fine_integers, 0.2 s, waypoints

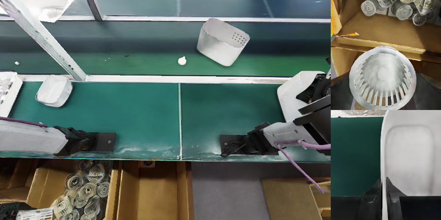R 172 -500 105, 66 -2 -75, -2 -100 0, 5. L -261 441 33, -15 9 -99, 98 12 -13, 75. Camera -87 2 567, 38 1 -92, 2 -100 -1
17248,-49967,10481,29283,-270,11050,523,-26145,44063,3346,-19757,-22198,453,7469

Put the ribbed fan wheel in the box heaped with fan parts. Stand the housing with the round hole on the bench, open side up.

17247,-49992,10493,29322,-347,11072,0,-27296,43063,-2807,-18263,-23720,276,6204
